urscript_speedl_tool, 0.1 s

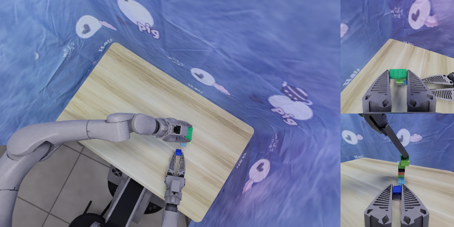R 46 964 -98, 15 40 91, 99 -1 -16, 30. L 91 869 13, 62 78 -9, -13 -1 -99, 61. Camera 1012, 0 99 13, 100 0 0

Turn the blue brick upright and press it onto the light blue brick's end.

speedl(in_tool([-0.008, 0.012, 0.028, -0.01, 0.57, 0.00]), a=5) # right
rq_move(197) # right
speedl(in_tool([0.000, 0.000, 0.000, 0.00, 0.00, 0.00]), a=5) # left
rq_move(138) # left
